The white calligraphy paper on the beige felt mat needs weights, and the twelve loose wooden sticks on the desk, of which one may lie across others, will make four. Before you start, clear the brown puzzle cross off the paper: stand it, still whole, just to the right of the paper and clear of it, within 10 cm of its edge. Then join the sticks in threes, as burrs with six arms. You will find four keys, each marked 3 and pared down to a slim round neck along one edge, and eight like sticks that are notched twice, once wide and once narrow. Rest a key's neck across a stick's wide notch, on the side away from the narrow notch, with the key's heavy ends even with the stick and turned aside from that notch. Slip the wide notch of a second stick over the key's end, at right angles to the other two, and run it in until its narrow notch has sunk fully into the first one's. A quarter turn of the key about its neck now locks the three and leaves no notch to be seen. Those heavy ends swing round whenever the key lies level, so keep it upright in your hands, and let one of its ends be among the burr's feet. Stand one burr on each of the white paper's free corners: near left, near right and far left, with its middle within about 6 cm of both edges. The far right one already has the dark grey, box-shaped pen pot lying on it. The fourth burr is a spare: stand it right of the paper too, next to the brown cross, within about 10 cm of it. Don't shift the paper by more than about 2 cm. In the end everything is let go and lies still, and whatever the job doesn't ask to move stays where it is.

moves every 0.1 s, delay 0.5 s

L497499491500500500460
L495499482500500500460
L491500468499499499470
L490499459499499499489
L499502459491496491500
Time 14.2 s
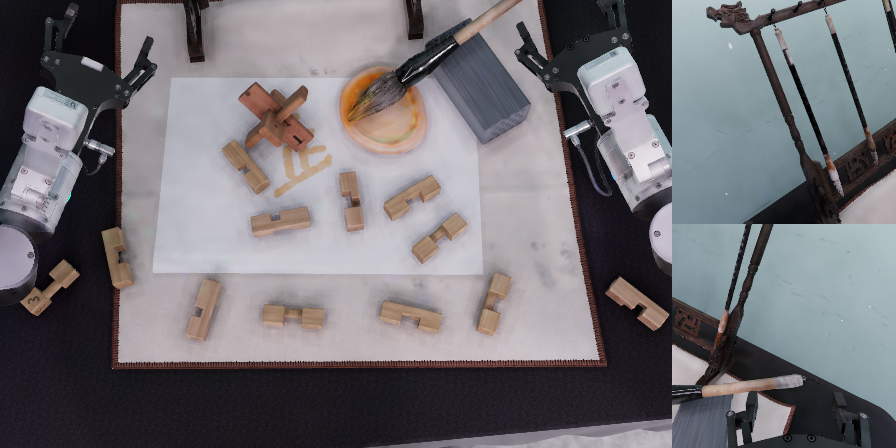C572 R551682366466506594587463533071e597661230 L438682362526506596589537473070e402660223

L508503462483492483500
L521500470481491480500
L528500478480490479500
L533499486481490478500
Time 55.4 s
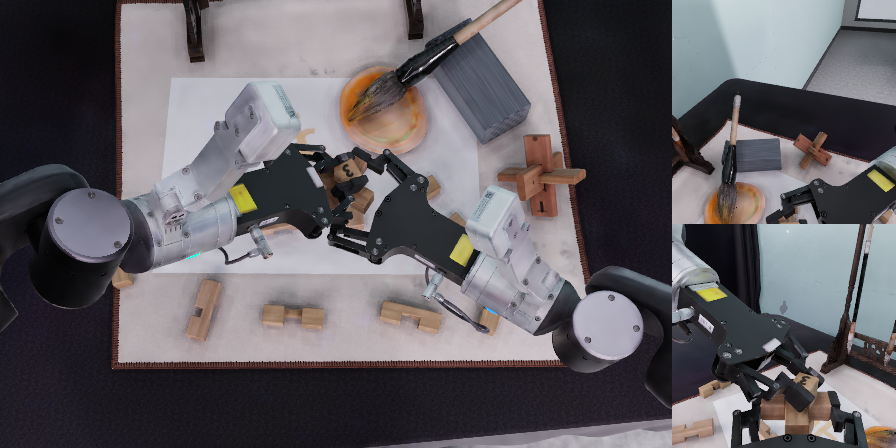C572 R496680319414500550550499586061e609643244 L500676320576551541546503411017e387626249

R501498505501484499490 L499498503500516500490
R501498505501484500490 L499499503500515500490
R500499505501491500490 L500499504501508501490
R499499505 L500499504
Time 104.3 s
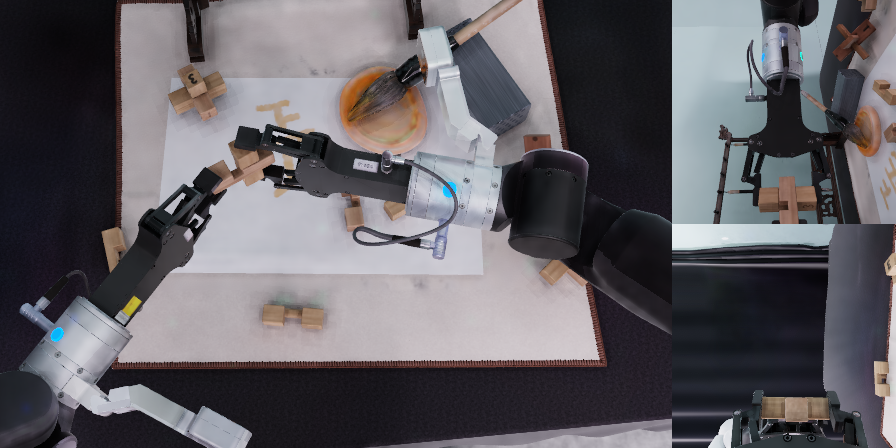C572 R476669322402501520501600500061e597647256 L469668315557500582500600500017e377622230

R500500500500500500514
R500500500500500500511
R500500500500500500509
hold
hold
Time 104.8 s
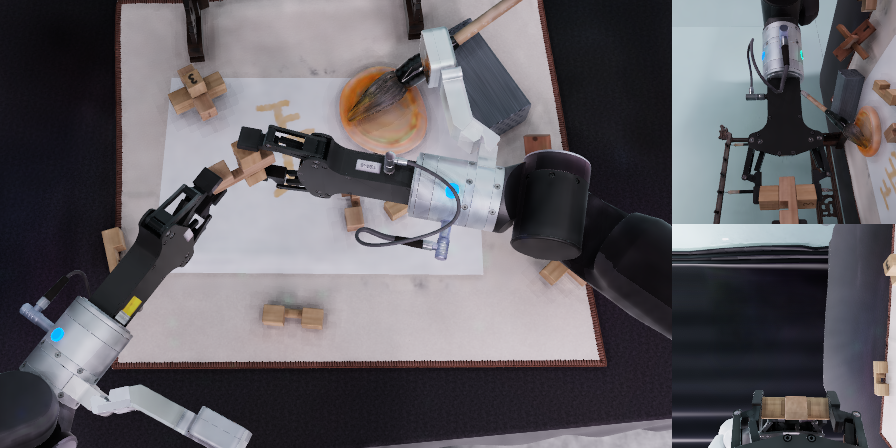C572 R477669322402501520501600500061e596648255 L469668315557500582500600500017e377622230

hold
hold
R509500498
R517500496
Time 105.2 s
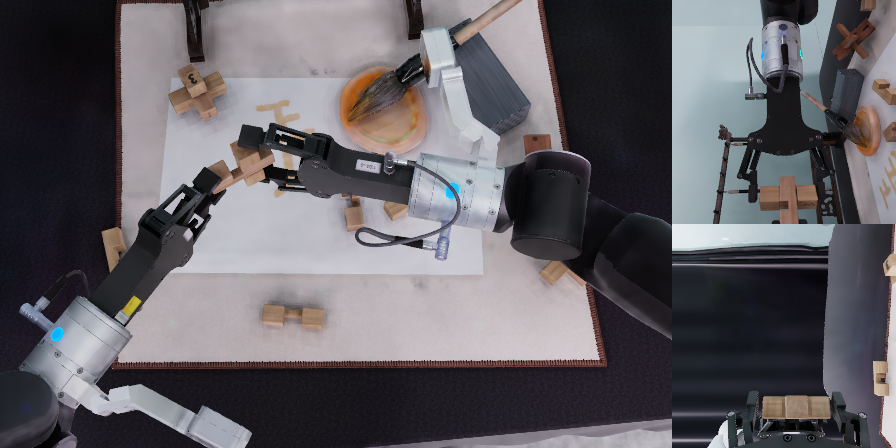C572 R477669322402501520501600500070e597648255 L469669315557500582500600500017e377622230

R528504496503501495500
R533508495506501491500
R532513497512502484500e523487484 L496500497500503500490
R527516498516503478500e522486485 L493500494500505500490
R525515497517503477500 L488500493500510501490
R525516497518502476500 L488499492501515501490
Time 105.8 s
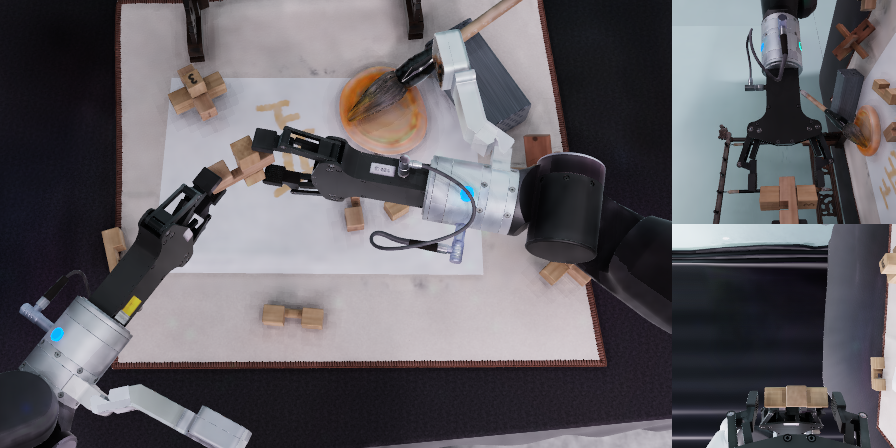C572 R481669321402502520502600500070e600647253 L469669315557500582500600500017e377622230

R524518497518502475500 L482499492502518501490
R523517498518502476500 L481500490501521501490
R522517497518502476500 L480501493501519502490
R523517497518502475500 L483499495501516501490
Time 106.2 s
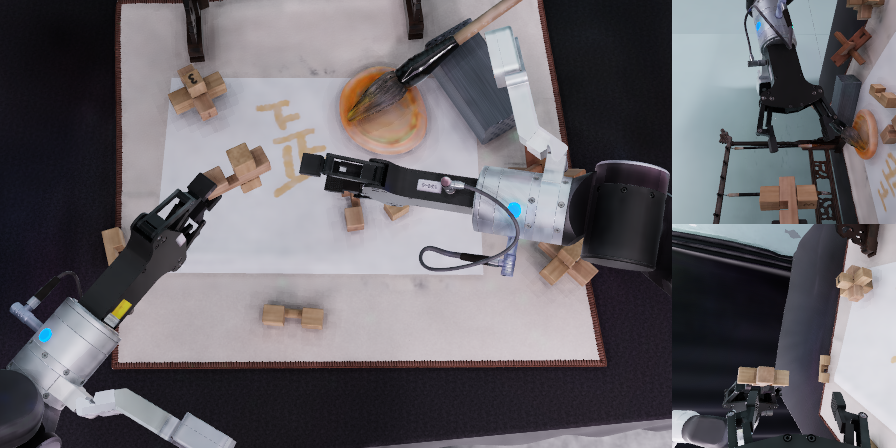C572 R493675319406523525528594519070e609641248 L468669313563500578501600499017e376620228

R521516496518501476500 L487499496501511501490
R521517497518501476500 L489499497501507501490
R519518496516502477500 L494499498501503500490
R518519495515502479500 L498499501
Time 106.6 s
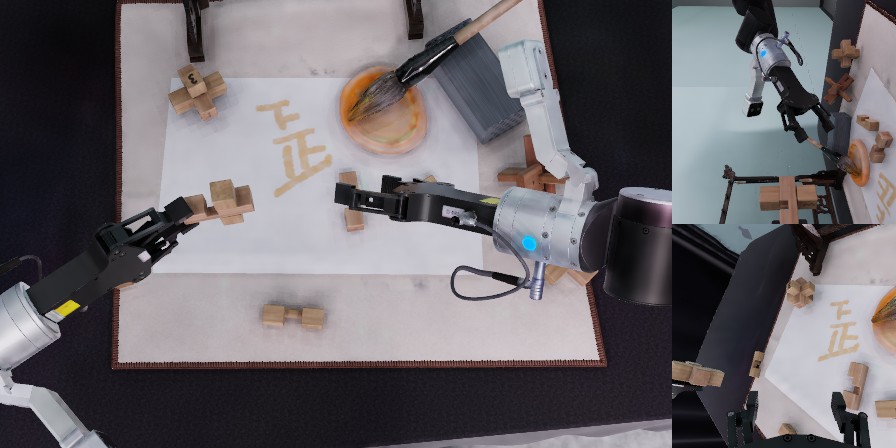C572 R503684319421548538561569540070e615635244 L463669308583500556501600500017e374615226

R514521496512501484500
R513524496508501488500
R506523500503500493500
R499521503
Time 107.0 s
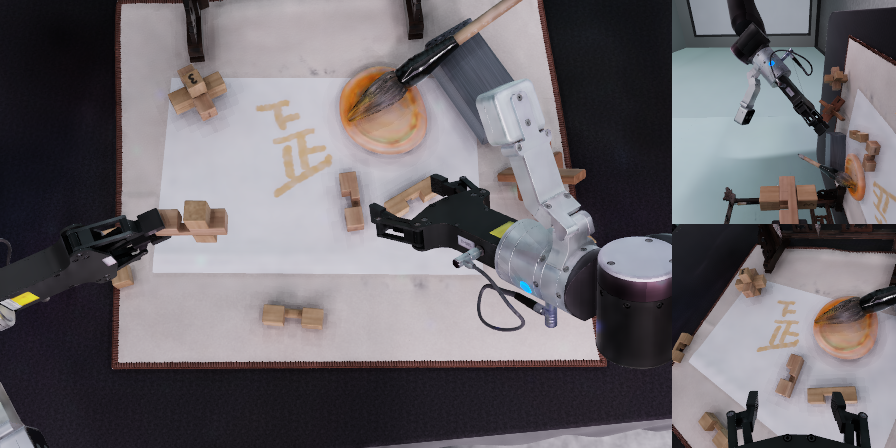C572 R515692320446561558583523551070e617633242 L458668306590500543500600501017e374614226

R497511503
R499504501e498506497
Re499504496
R499502499
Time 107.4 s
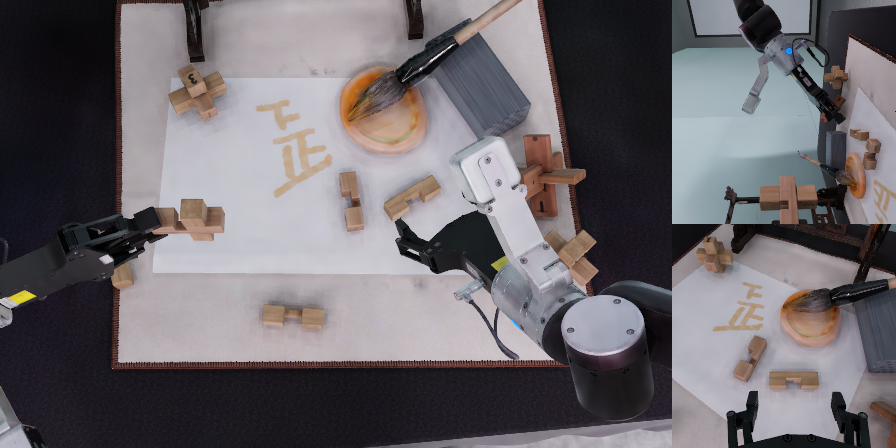C572 R520699319458561567585501552070e616635242 L458668306590500543500600501017e374614226

hold
hold
hold
hold
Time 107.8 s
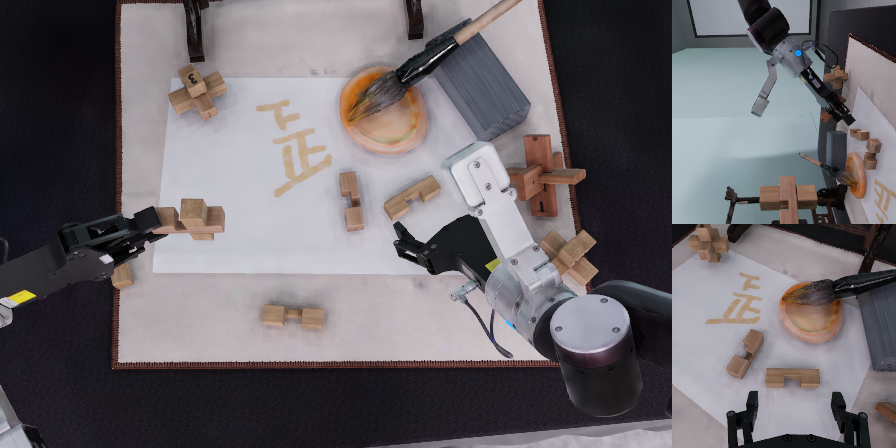C572 R520703320459562567585500552070e614637242 L458668306590500543500600501017e374614226

R497504506501500501500
R493508512
R492511514
R491511514
R493510512
R493508510
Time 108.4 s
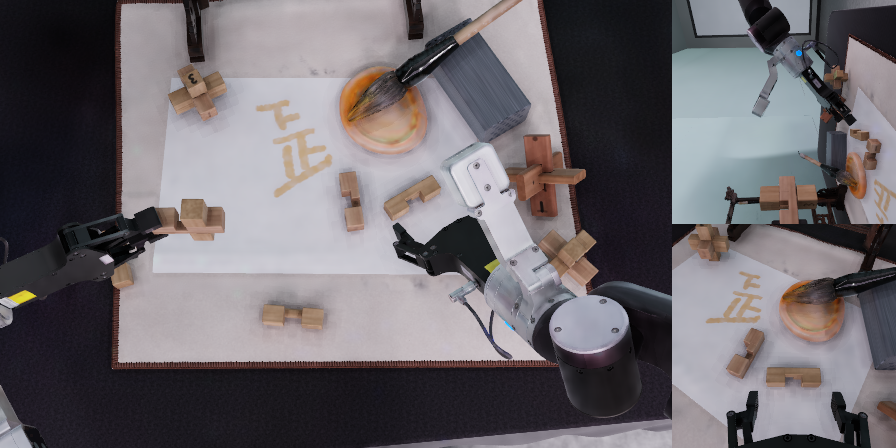C572 R519704321459561567585500552070e614638242 L458668306590500543500600501017e374614226

R495505508
R496503506
R498501504500501500460
R499499502500500500460
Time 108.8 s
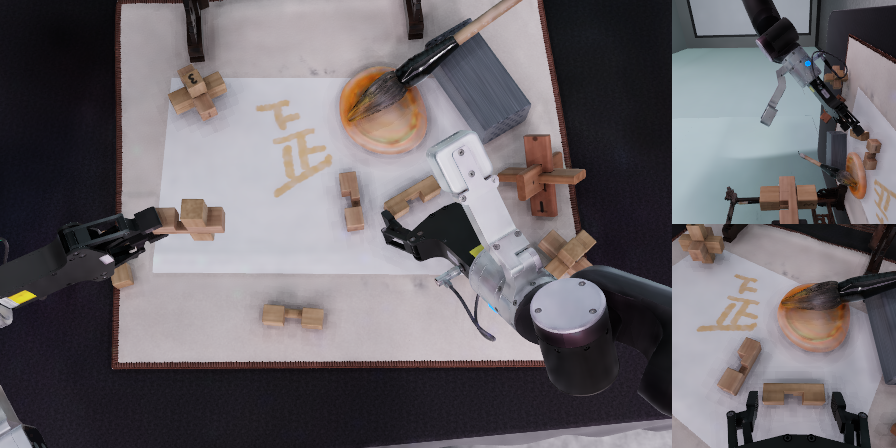C572 R516708326458561567585501552070e610642245 L458668306590500543500600501017e374614226

R500499501501500500460
R501499501501500500460
R501492501500500500460
R502484500
